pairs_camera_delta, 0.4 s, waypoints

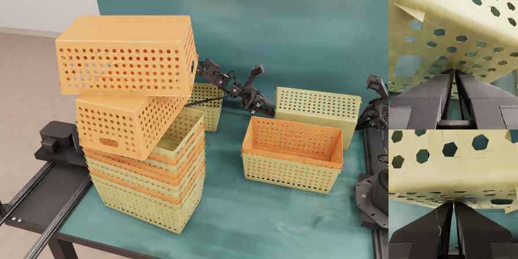R 542 -10 1192, -63 50 60, 37 -48 79, 0. L 275 -58 1257, 84 54 3, -19 35 -92, 0. Camera 807, -4 -80 -60

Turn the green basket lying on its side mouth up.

R: position x=-21 y=+0 z=-4 rotation rx=-0.6 ry=-2.1 rz=+0.4 | L: position x=+11 y=+17 z=-21 rotation rx=-0.4 ry=+2.3 rz=+1.0
